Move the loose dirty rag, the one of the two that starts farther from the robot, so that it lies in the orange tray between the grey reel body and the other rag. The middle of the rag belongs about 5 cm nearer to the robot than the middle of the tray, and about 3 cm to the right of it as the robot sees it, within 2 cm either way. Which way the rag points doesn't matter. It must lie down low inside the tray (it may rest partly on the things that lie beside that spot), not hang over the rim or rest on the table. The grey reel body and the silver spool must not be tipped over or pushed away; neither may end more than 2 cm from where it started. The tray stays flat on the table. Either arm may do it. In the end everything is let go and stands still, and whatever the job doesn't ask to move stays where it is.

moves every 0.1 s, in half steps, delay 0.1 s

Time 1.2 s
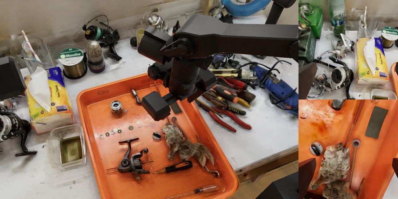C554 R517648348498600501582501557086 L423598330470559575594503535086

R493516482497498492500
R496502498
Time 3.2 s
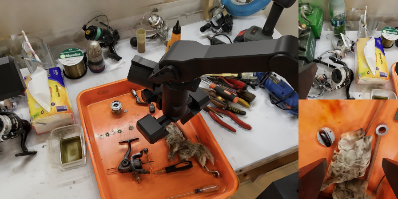C554 R516655342501600500582499557063 L423598330470559575594503535086

R499508497
R498508499
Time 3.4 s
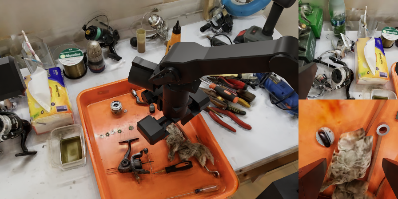C554 R516656342501600500582499557063 L423598330470559575594503535086

R500510500
R500508500
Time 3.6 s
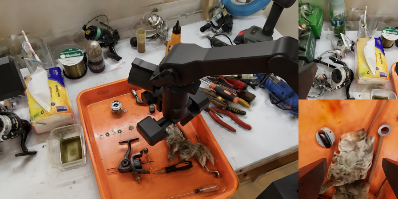C554 R516657342501600500582499557063 L423598330470559575594503535086

R500508500
R498510499
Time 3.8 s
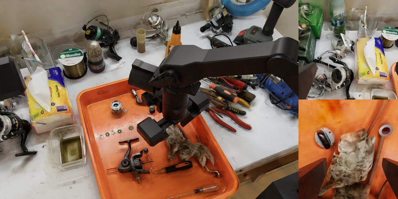C554 R516657342501600500582499557063 L423598330470559575594503535086

R499510497
R500510500
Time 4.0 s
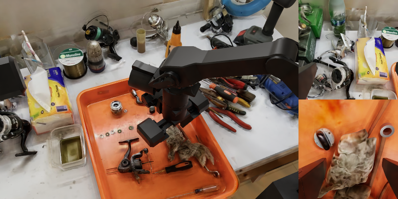C554 R516658342501600500582499557063 L423598330470559575594503535086

R500508500
R500506500
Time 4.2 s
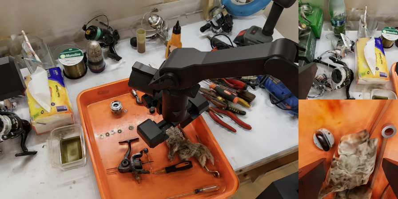C554 R516659342501600500582499557063 L423598330470559575594503535086

R498506499
R500508500
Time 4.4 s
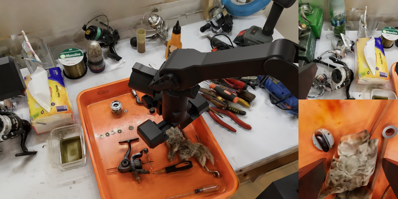C554 R516660342501600500582499557063 L423598330470559575594503535086

R498506499
R498506499
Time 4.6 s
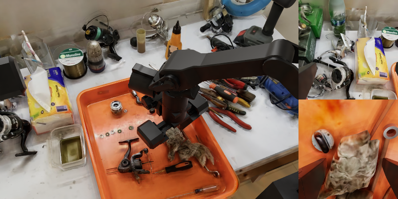C554 R516660342501600500582499557063 L423598330470559575594503535086

R500500500
R500500500
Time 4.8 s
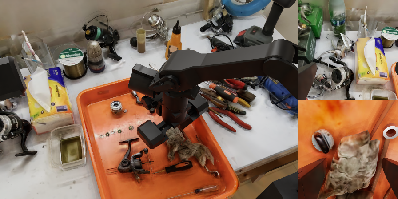C554 R516660342501600500582499557063 L423598330470559575594503535086

R498500499
hold
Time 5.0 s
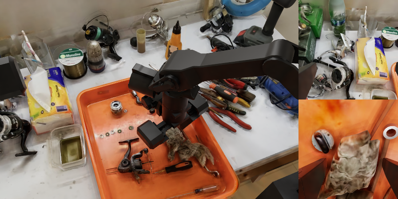C554 R516660342501600500582499557063 L423598330470559575594503535086

R497498501
hold
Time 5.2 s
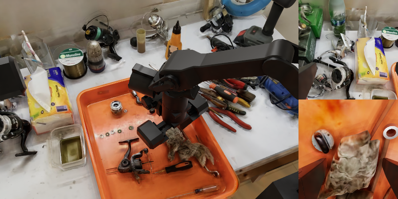C554 R516660342501600500582499557063 L423598330470559575594503535086

R500498500500500500495
R500498500499500502495
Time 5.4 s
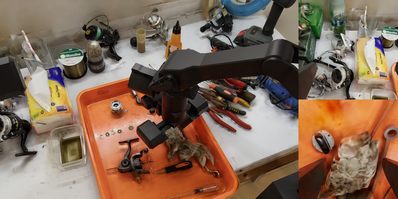C554 R516660342501600500582499557058 L423598330470559575594503535086

R500500500500500500495
R500498500500500500495
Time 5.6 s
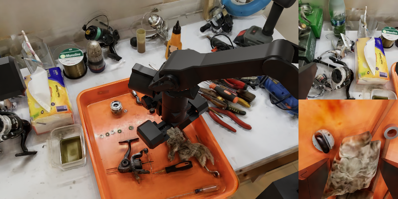C554 R516660342501600500582499557056 L423598330470559575594503535086

R498498499502500501495
R500500500500500500495
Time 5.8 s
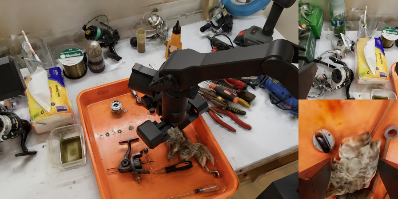C554 R516660342501600500582499557051 L423598330470559575594503535086

R500500500500500500495
R500500500500500500495
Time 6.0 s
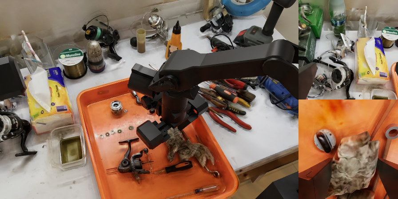C554 R516660342501600500582499557047 L423598330470559575594503535086

R500500500500500500495
R500500500500500500495
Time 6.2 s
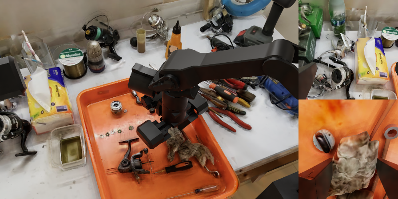C554 R516660342501600500582499557046 L423598330470559575594503535086

R500500500500500500495
R500490500500500500508
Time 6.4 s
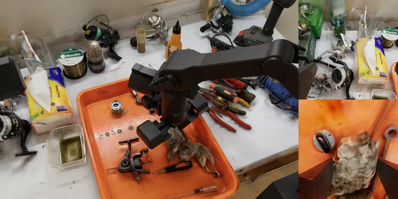C554 R516660342501600500582499557046 L423598330470559575594503535086

R500480500
R499468502
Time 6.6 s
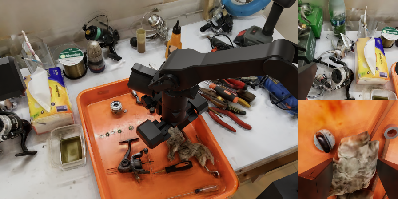C554 R516658342501600500582499557046 L423598330470559575594503535086

R499462502
R500476500
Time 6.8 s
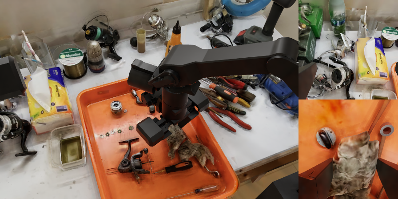C554 R516655342501600500582499557046 L423598330470559575594503535086

R500490500
hold
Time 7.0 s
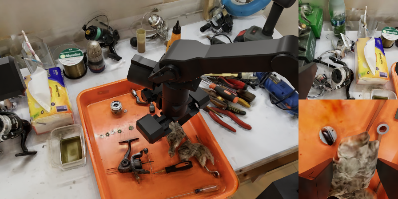C554 R516654342501600500582499557046 L423598330470559575594503535086

hold
R493500491500484500500
R486500481500470500500
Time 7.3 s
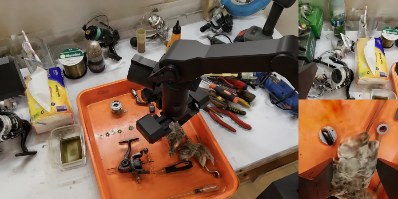C554 R516654342501600500581499559046 L423598330470559575594503535086

R486500477500464500500
R487500479500466500500
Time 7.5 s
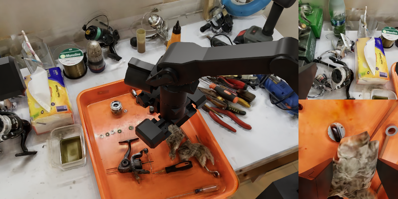C554 R514654339501600500572500570046 L423598330470559575594503535086

R491500485500476500500
R490500487500480500500
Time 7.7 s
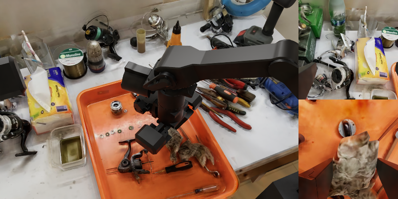C554 R513654337501600499564500577046 L423598330470559575594503535086

R489498485500478500500
R489498485500476500500
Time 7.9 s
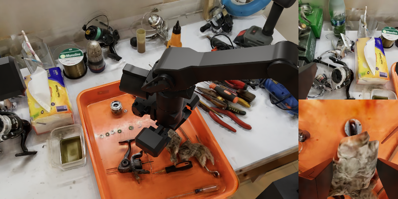C554 R512654336501600499560500580046 L423598330470559575594503535086

R495500491500484500500
R494502493500488500500
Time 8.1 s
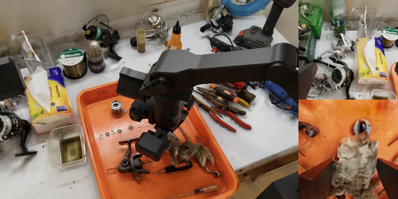C554 R511654334501600499553500585046 L423598330470559575594503535086

R493502491500486500500
R492500488500484500500
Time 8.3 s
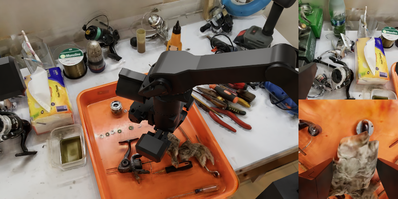C554 R511654334501600499550500586046 L423598330470559575594503535086

R493502491500484500500
R495500491500488500500
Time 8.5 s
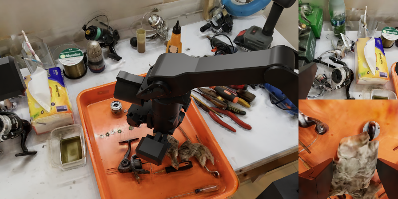C554 R510654333501600499545500589046 L423598330470559575594503535086

R498504495500490500500
R497506497500494500500
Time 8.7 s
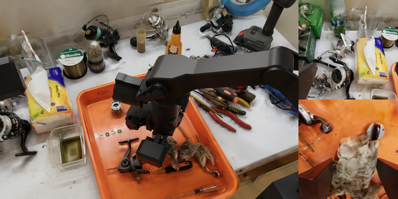C554 R510654332501600499542500591046 L423598330470559575594503535086

R497508497500494500500
R498508495500494500500
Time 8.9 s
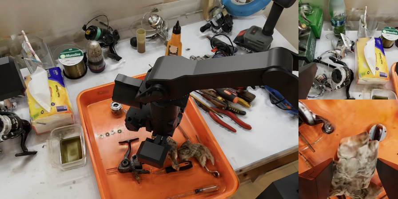C554 R510655332501600499541500591046 L423598330470559575594503535086

R498508495500492500500
R498508495500494500500
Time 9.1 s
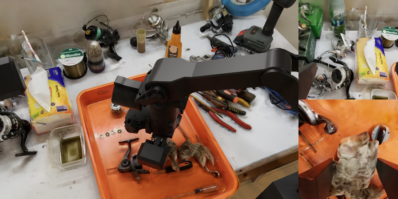C554 R509656331501600499538500592046 L423598330470559575594503535086

R497504497
R499504497
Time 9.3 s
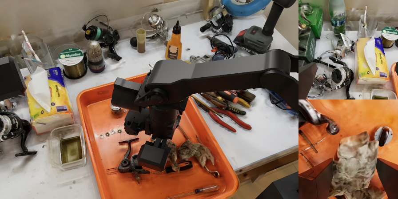C554 R509656330501600499537500593046 L423598330470559575594503535086

R500508500
R500510500
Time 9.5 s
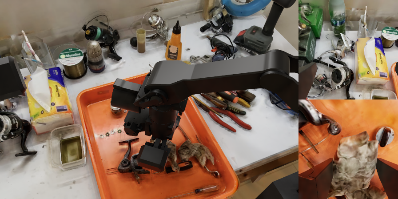C554 R509657331501600499537500593046 L423598330470559575594503535086

R500510500
R501506498
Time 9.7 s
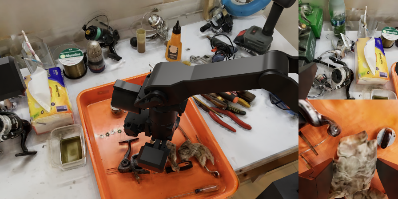C554 R509657331501600499537501593046 L423598330470559575594503535086

hold
hold
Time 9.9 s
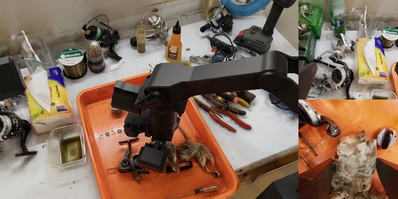C554 R509658330501600499537501593046 L423598330470559575594503535086

hold
hold
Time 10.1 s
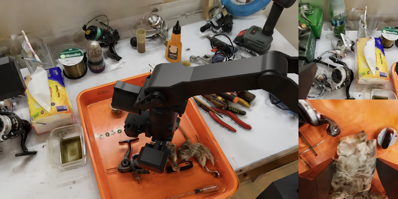C554 R509658330501600499537501593046 L423598330470559575594503535086

R500500500500500500515
R500502500500500500515
